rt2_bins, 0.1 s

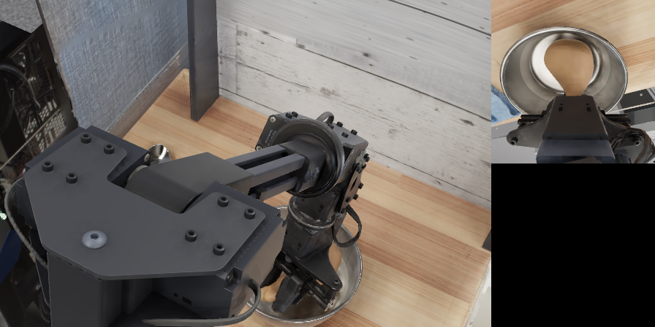R 253 8 41, -33 10 -94, -34 -94 2, 16. Camera -14 -109 599, 53 29 -79, 48 -87 0

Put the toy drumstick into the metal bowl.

0 128 128 128 128 128 128 255
